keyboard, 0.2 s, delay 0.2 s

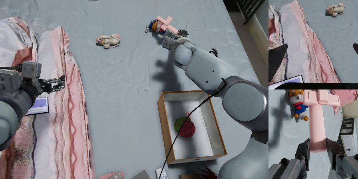R 274 715 701, 12 49 86, 31 -84 44, 27. L -246 587 360, 7 59 80, 100 2 -10, 101. Camera 872, 7 88 46, 100 -8 0

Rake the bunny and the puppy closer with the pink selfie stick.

R> a11 f2 w26 x27
